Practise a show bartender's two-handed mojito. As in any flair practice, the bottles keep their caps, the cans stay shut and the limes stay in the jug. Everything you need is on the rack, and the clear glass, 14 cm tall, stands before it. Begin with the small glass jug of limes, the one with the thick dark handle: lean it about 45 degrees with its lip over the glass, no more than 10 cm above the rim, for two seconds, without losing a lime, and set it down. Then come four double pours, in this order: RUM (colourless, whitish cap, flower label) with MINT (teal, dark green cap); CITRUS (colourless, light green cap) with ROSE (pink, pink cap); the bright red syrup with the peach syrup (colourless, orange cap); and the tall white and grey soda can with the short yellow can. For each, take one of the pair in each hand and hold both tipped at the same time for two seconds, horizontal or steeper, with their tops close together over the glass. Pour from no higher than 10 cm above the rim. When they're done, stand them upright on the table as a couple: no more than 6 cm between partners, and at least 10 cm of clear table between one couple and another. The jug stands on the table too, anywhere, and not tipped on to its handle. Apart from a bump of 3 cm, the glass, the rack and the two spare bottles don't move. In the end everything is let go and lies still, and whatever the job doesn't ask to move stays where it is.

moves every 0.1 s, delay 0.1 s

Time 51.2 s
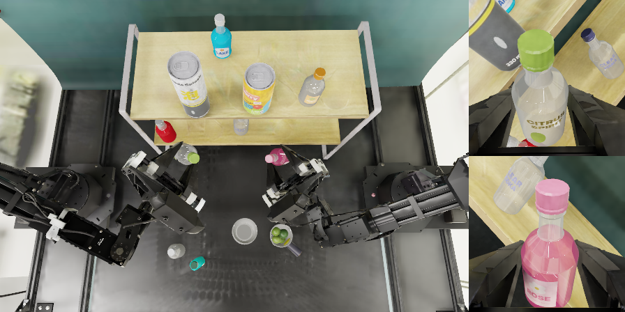C574 R518666302453518586567444548037 L475632297545518587565560454035

R497504481508495486490 L515522481510507511490
R496502483507495488490 L513520484509506509490
R496502481507494488490 L514520484509506509490
R496502481508494486490 L515524484510506511490
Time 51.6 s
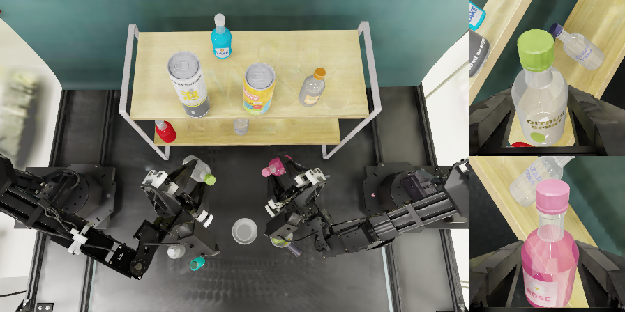C574 R518668297451518585554429546037 L481640290550516585552574457035

R496503482506495489490 L511519486508505509490
R496503481507495488490 L511520486509506509490
R495504479509494485490 L513523484511507512490
R494504476511493483490 L514526484513508514490
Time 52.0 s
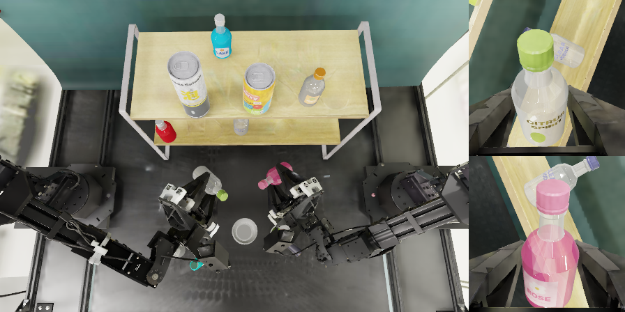C574 R517670291449518584538417541037 L487650285553514584537585463035

R494505476511493482490 L513524484513509514490
R495504477511492483490 L511520487512508514490
R495505477511492483490 L510518488513508514490
R494504477511492483490 L509515491513508514490
